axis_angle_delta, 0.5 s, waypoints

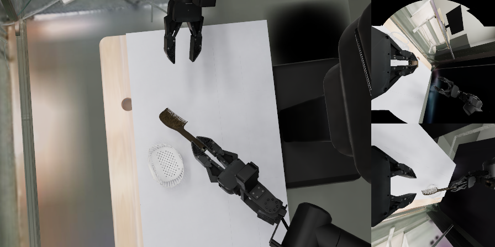R 303 -202 200, 12 79 -60, 94 10 33, 54. L 278 37 225, 61 -69 -40, -79 -60 -16, 16. Camera 308 35 1031, 0 -7 -100, -100 9 0

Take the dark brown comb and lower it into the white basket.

right position: 0.0 0.0 0.0; gripper: 5.5
left position: -2.8 8.3 2.9; rotation: -0.14 0.27 0.95 29.3; gripper: 0.0
